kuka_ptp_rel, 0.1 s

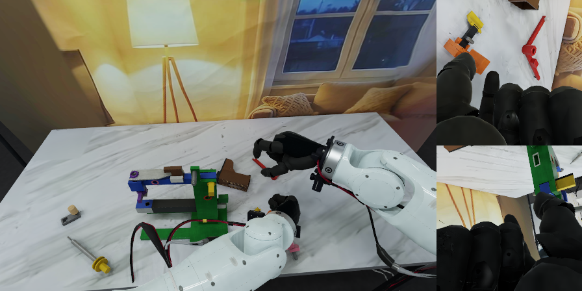R joints -71 -32 57 -107 -22 -21 5, 454 -116 273, -9 83 -55, -92 -29 -28, 31, tips 12 -124 204, 25 -151 201, -1 -111 118, 8 -116 107, 22 -114 97. L joints -116 94 155 -71 127 -13 -30, 436 -170 61, 36 22 -91, 68 -73 9, 22, tips -11 141 196, -2 160 189, -10 125 107, -2 127 93, 8 125 80. Camera 77 -4 704, 72 -1 -70, -4 -100 -2

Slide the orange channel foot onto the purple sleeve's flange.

R: GRIP(32.9)
L: PTP_REL {A1 0.03, A2 0.35, A3 0.09, A4 1.08, A5 0.03, A6 0.43, A7 0.13}
L: GRIP(11.4)
L: SET_thumb({thumb_x 2.6, thumb_y 2.8, thumb_z -1.5})
L: SET_index({index_x 1.6, index_y -3.0, index_z -2.0})
